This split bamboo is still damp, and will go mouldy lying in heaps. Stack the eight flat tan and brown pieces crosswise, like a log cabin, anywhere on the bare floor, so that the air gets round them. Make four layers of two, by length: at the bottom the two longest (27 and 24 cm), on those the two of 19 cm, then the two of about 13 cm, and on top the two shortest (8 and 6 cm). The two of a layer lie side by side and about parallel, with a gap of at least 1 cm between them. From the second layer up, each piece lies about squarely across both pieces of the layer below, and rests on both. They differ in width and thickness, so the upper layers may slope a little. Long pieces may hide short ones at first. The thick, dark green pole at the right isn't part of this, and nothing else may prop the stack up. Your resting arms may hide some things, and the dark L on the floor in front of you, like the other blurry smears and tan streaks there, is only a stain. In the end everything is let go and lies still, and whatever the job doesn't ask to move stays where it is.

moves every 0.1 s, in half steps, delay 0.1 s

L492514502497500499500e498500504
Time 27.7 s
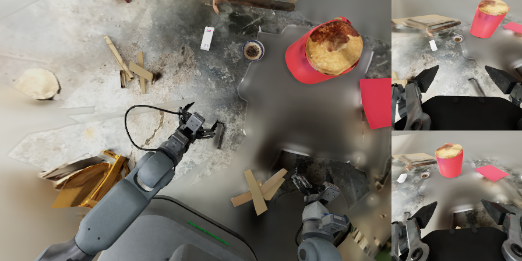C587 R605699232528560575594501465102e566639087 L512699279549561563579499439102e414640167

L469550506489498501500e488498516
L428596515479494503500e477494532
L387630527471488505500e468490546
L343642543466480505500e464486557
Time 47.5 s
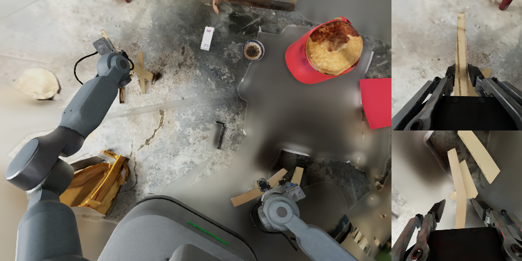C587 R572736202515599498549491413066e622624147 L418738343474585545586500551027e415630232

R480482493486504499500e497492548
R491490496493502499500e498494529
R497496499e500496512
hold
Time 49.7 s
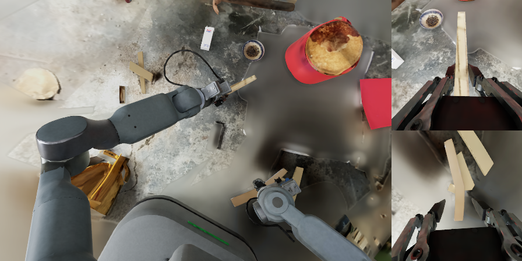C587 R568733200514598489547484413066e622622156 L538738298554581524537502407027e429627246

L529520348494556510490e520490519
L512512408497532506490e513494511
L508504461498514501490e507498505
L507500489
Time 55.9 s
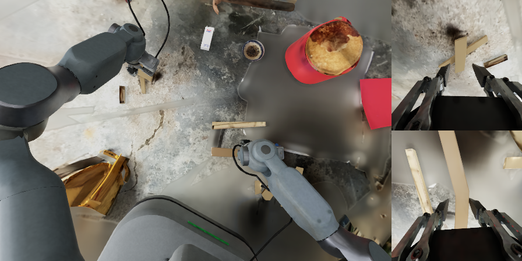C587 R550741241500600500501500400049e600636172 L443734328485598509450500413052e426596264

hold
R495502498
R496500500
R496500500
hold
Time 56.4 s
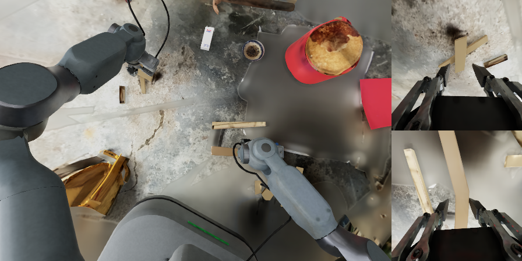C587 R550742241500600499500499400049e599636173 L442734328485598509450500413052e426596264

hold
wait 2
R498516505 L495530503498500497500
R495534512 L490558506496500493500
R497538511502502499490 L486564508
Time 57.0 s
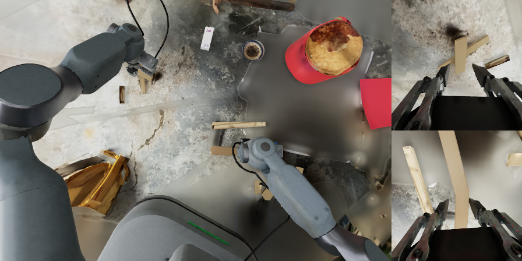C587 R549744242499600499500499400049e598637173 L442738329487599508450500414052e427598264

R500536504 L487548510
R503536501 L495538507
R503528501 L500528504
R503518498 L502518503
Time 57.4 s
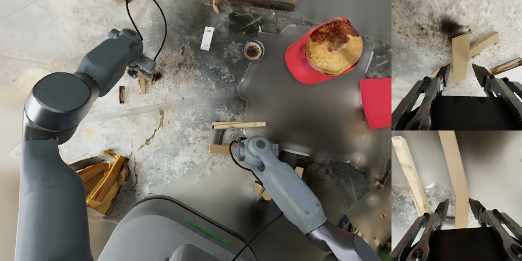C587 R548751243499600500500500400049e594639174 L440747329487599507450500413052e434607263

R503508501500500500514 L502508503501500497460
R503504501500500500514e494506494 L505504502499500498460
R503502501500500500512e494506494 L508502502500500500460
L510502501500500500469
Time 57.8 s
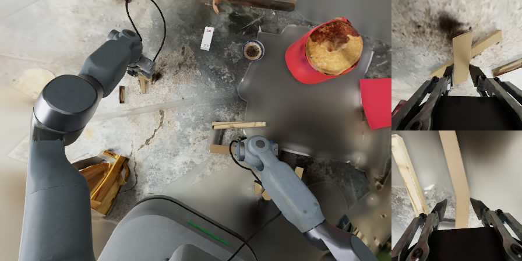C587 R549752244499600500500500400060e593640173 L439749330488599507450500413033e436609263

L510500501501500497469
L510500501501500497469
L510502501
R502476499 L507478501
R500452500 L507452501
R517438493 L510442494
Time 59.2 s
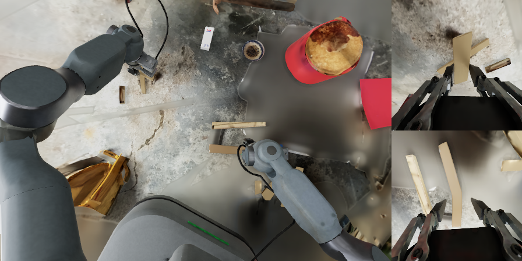C587 R553740240499600500500500400062e602636169 L443738328489599507450500413033e428599264

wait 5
R520502503504494495500e507496496
R573508507513480483500e531484482
R635510506523462471500e562466460
R675506493526444465500e586448440
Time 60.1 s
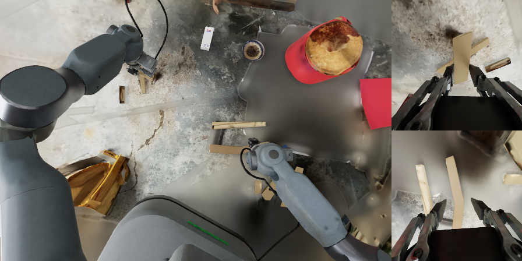C587 R563741242507599507510507401062e606633166 L443738328489599507450500413033e428599264

R680496469522428462500e598430421
R659488435515418466500e596414406
R620486395504416475500e589404397
R583490354490420483500e573400394
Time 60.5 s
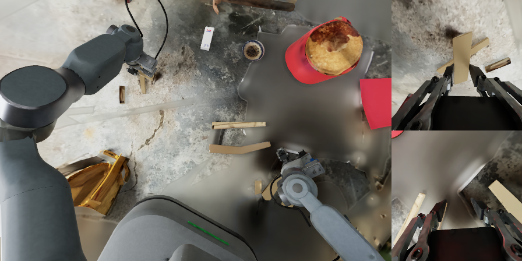C587 R598740235521593531561512422062e624619150 L443738328489599507450500413033e428599264

R549494330482430489500e553404399
R522496329478444498500e537414410
R506496352479458503500e522432430
R498494407488476502500e510458457
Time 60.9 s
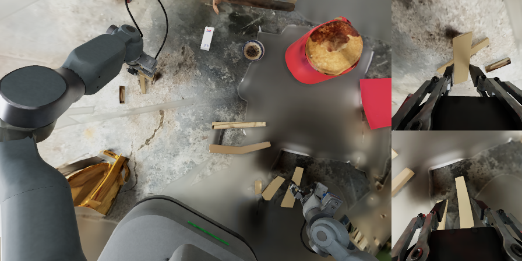C587 R609738203513595529591501458062e635601131 L443738328489599507450500413033e428599264

R494496462494490501500e503484485
R495500491
hold
hold
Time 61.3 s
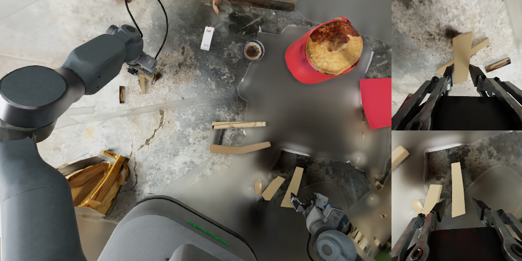C587 R609738195510596525593500464062e636597127 L443738328489599507450500413033e427599264

hold
L524500482
L546500463499500503490
L571500451
L575502450
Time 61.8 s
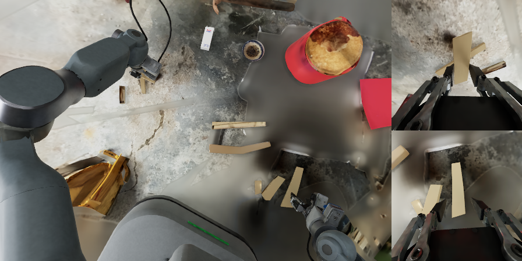C587 R609738195510596525594500465062e636597127 L447738324486599507451500413033e427598264

L571502451497504499490
L568502450
R502528508 L563522457498504501490
R504558516 L554542465
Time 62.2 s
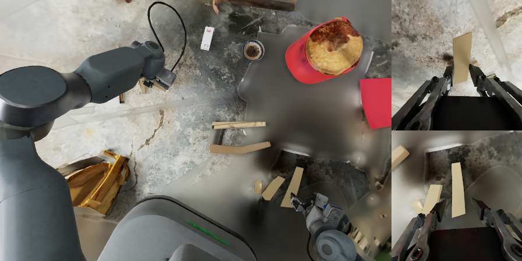C587 R609739196510596525594500465062e636598127 L458739315486599506450498413033e428599265

R509574516 L544552468
R510548506 L521532484
R509532500 L510528494
R504532500 L506530503
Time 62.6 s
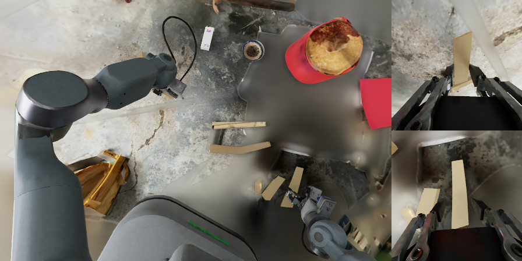C587 R609749199510596525594500465062e634604133 L464747310485599506449497414033e434604265

R502528499 L506528499
R502520496 L507518501
R501510497502502499460 L506508503500500500516
R498506497502502499460 L510504501500500500516
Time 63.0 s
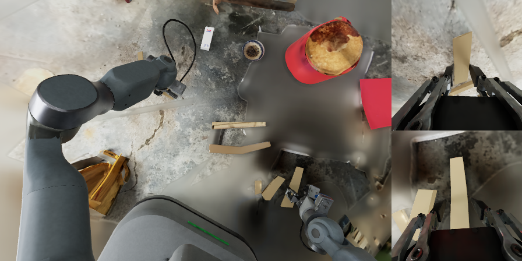C587 R610753199510596526594500465057e633607135 L464752310485599506449497414033e436607264

R499504494500500500460 L509500500499500498515
R500502496498500501460 L508500498499500498505
R501502497500500500460 L506500499
R501502497500500500460 L505500502
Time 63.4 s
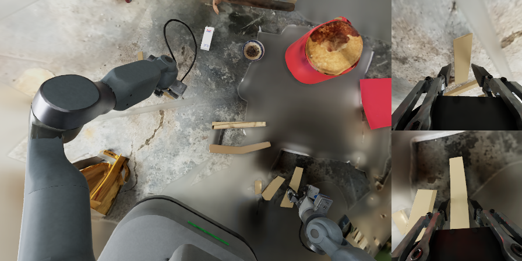C587 R610754199510596526594500465042e633607135 L464752310485599506449497414048e437607264

L504500500
R500476496 L506476499
R500452496 L506452499
R491434512 L488438516500500500490
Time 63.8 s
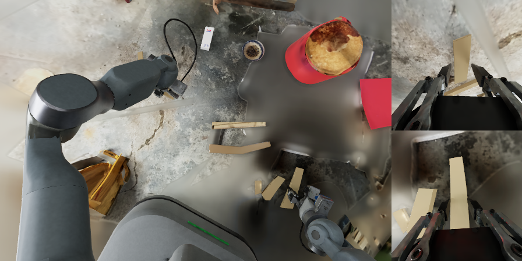C587 R610751198510596526594500465042e633606134 L465749310485599505450497414048e435605264

R480430525 L471438526500500500490
R481454522 L477462520502500499493
R493482511 L492488507
L504502495
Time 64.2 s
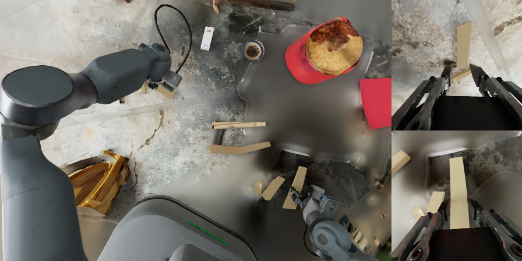C587 R608741201510596526594500465042e635601132 L461740314485599506450497413039e430599265

hold
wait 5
L495500512503508501500e501498502
L481496543510526501500e499490503
L465490580519546501500e494480506
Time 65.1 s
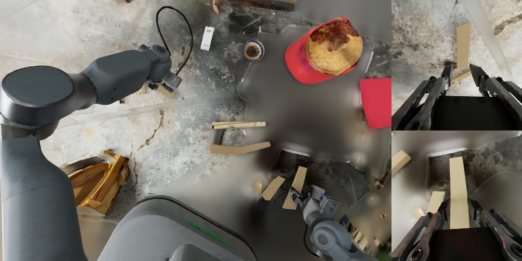C587 R608741201510596526594500465042e635601132 L461740315486599508445499417039e429598265

L451484597522560502500e490472506
L442482584516570505500e487468505
L441482554506574506500e487466505
L437486522495570507500e489466504
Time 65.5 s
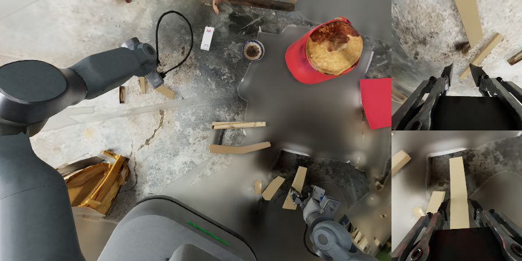C587 R608741201510596526594500465042e635601132 L454738330494597525412507452039e428593266

L431488496489558509500e488470502
L435490482486542508500e489476501
L453492485490524506500e494484501
L477494499497508502500e498492501
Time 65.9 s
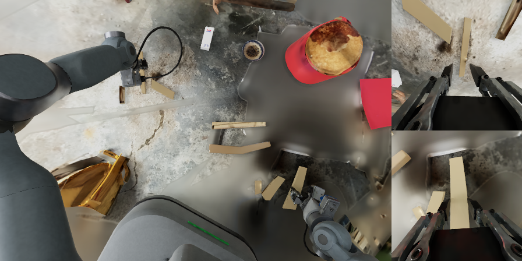C587 R608741201510596526594500465042e635601132 L443736328498598518401500489039e426588267

L494496506
L495496507
L497498506
L498498505
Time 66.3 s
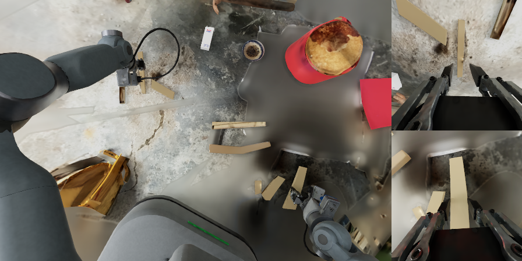C587 R608741201510596526594500465042e635601132 L441736328498599517400500491039e426587267

L499498503
hold
hold
R491502512500498500490e499506510
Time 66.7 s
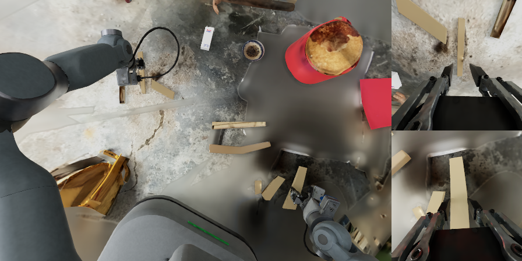C587 R608741201510596526594500465042e635601132 L441736329498599517400500491039e426587267

R468510548498490501490e493522541
R434516595499480503490e483544579
R408514637499474503490e471554611
R386506659501470502490e458556632
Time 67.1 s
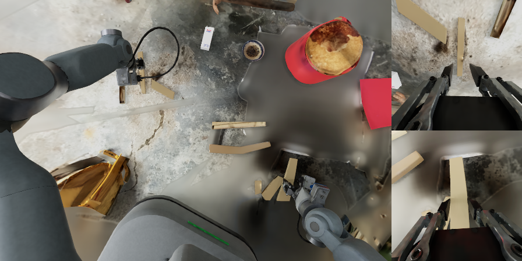C587 R598743213506597525597501474042e632606143 L441736329498599517400500491039e426587267

R371494670503468501490e442552641
R367484658502468499490e433540637
R375476637501472497490e431528622
R400474607501478497490e440518594
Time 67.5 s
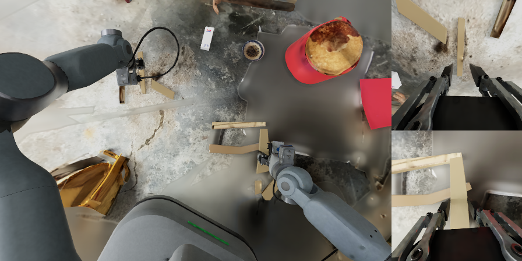C587 R571742243500597525600501497042e622616168 L441736329498599517400500491039e426587267

R439482567502486499490e461508557
R479494528e485502522
R498500505
hold
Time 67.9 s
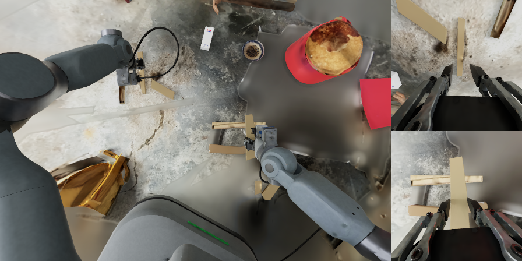C587 R560739255498597526600501505042e615618179 L441736329498599517400500491039e426588267

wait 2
R498516504 L498530505
R492528507 L499560510
R488536507 L498576508
R493526504e484498525 L494550510
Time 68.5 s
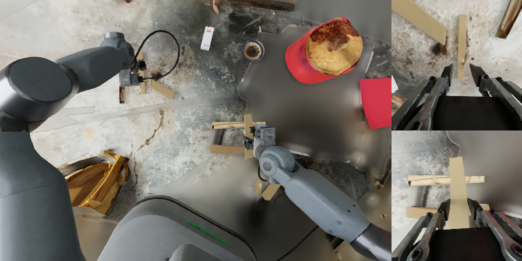C587 R559742256498597526600501506042e613619181 L441743329499599517400501491039e430593267

R498528501e486494524 L492534509
R505532504 L496530509
R504528502 L502528503
R502520499 L501520502
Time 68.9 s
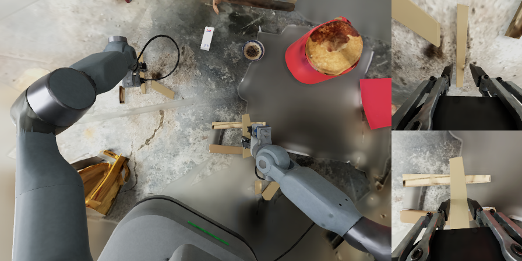C587 R559748257498597526600501506042e610619184 L440751331498599517400500490039e436602266

R500510500502502499516 L502508503502500499462
R497504499502500499516 L504504502502500499462
R497502499500500500514e499494507 L505502502500500500474
R496500500500500500505e499494507 L503502498500500500482
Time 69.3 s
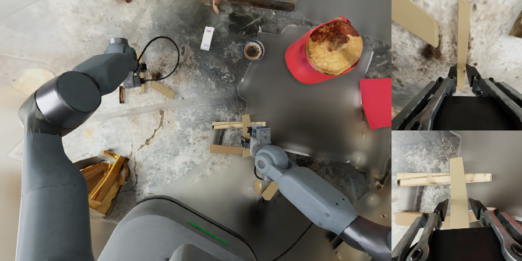C587 R559750256499597526600500505054e609620184 L440752331498598518400500490020e437604265

L504502500500500500482
L504502500500500500482
L504502500
R500476500 L504478500
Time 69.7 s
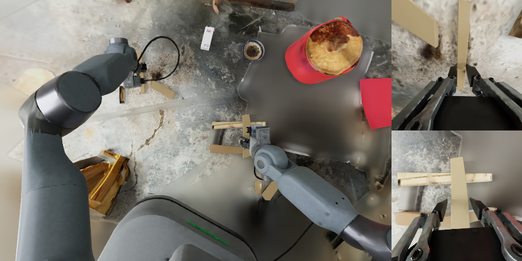C587 R559750256499597526600500505057e609619185 L440752331498598518400500490020e437604266

R500452500 L504454500
R508438486 L506438499
R514436467 L511438491
R509462472e533462493 L516454488
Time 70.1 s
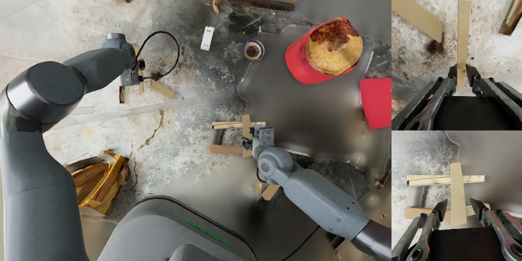C587 R560741254499596527600499505057e613616183 L440744331497598518401499490020e432596267

R498486492e511472512 L514470492
R498496501 L508482493
L502484496
L501484497
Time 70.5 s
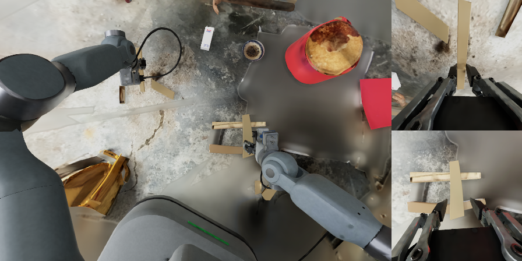C587 R561738252499596526600500505057e617611183 L443738330498598518401500490020e428589267

L501484497
L501484497
Re500486512 L499490498
Re500486512 L498494501
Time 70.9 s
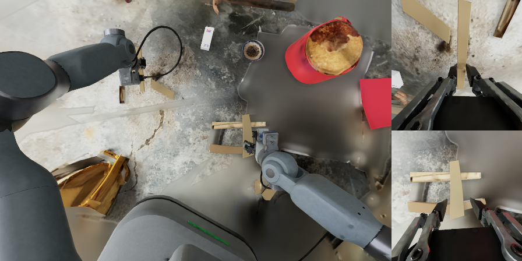C587 R561738252499596526600500505057e617611183 L443735329498598518400500490020e426587267

hold
hold
L496500500
L496500500
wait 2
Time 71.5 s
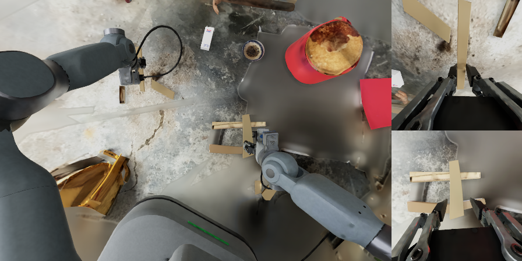C587 R561738252499596526600500505057e617610184 L443735329498598518400500490020e426586267

hold
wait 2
R512504481498510504500e510500485
R546510428491534508500e536500445
R588516358481560511500e561496397
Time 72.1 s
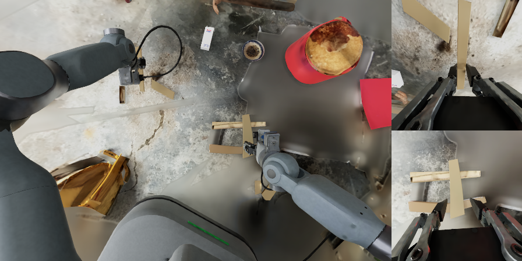C587 R563738249498597525600502499057e619609181 L443735329498598518400500490020e426586267

R603512304472578511500e572486363
R595500286468580509500e563476356
R568486308472568507500e547472372
R537484371481544504500e527478414
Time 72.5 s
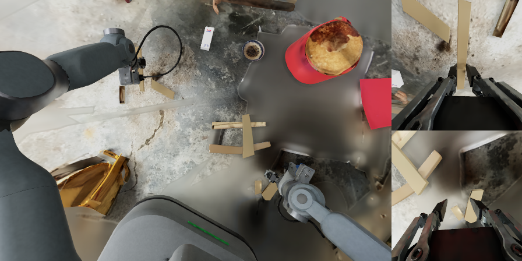C587 R583739211501600506585502447057e631606158 L443734329498598518400500490020e426586267

R510490448492518502500e510492465
R498496492
hold
hold
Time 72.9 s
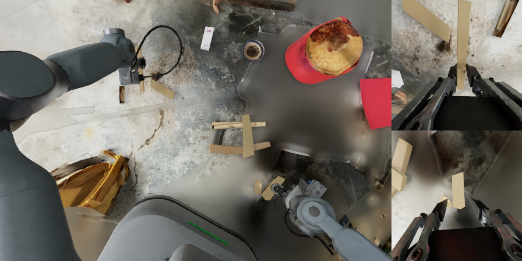C587 R586738200500600500577500436057e634604149 L443734329498598518400500490020e426587267

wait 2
L518504495e505504502
L566518486503506501490e523514508
L642534463504512502490e549530514
L712544428503514501490e573544516
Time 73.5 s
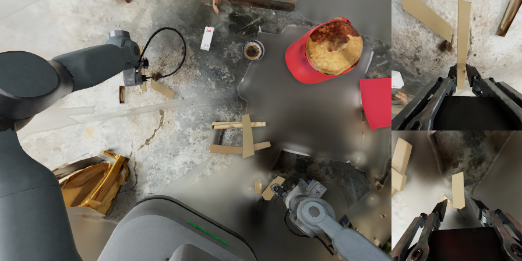C587 R586738200500600500577500436057e634604149 L449736329496598520400497492020e429589268

L753540391503514498490e588554512
L766530349501510497490e595560506
L670516390497506495490e560540500
L663504371494504494490e560540496
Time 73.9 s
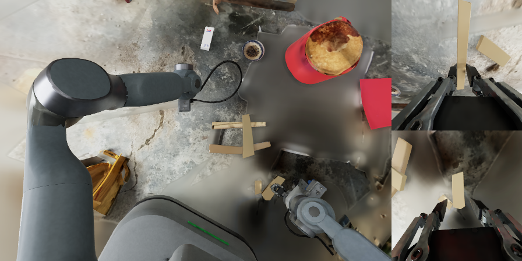C587 R586738200500600500577500436057e634604149 L494743309496597523400496499020e445598270

L669488344e575552487
L663490353492506493490e563540490
L632480352489504493490e554536486
L602470359493494499490e555538483
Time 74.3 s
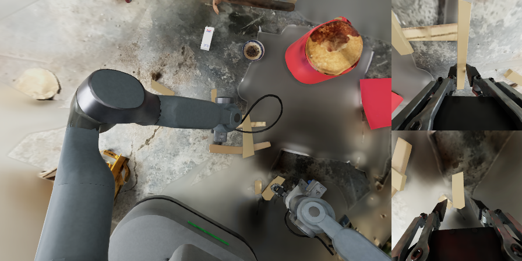C587 R586738200500600500577500436057e634604149 L521741284497598522400497499020e458606268

L632464324487500494490e566540479
L577472385491500496490e540526485
L527488455e512510493
L511496487
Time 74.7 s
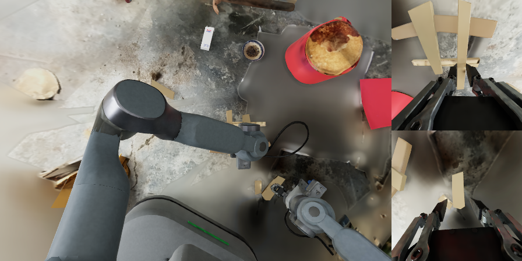C587 R586738200500600500577500436057e634604149 L538736261497599517400498497020e466612265

L506498494
L506498494
L506498494
L506498494
L504498495
hold
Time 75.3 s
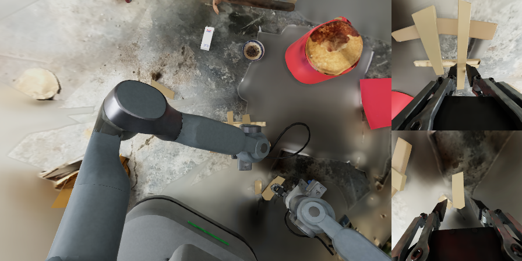C587 R586738200500600500577500436057e634604149 L539735260498599516400498497020e467613265

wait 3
R500530500 L506524494
R501560502 L515548489499500498490
R501568497 L513554490
R504552495 L500548500
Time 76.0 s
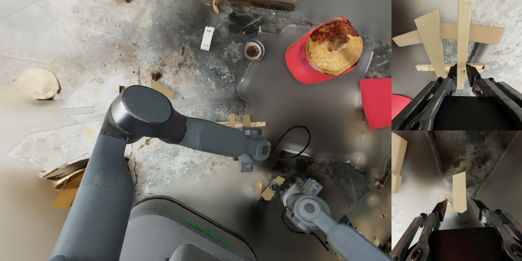C587 R586744200499600500577501436057e632607151 L541740257499599516400499497020e469615263

R503542498 L498542505
R503530501 L496530505
R502520499 L496520505
R502510499502500499460 L498510505500500500515
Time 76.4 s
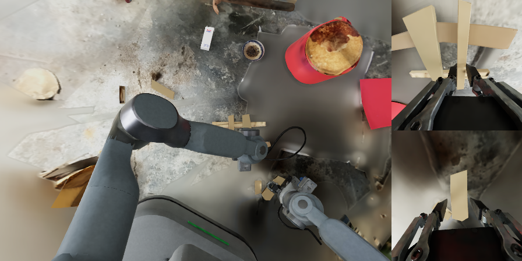C587 R586752200500600500577500436057e629611153 L541747257499599516400499497020e471619260

R500504500502500499460 L498504504500500500515
R500502500500500500460 L499502503500500500513
R498500501500500500461
R498500501500500500461
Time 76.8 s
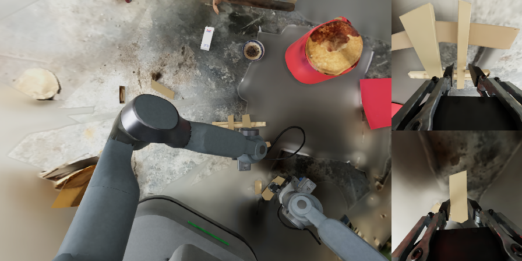C587 R586753200500600500577500436039e629612153 L541748257499599516400499497033e472619260

R498500501500500500461
hold
R498476501 L498476501
R500452500 L498452501
R494434513 L485438513499500498519
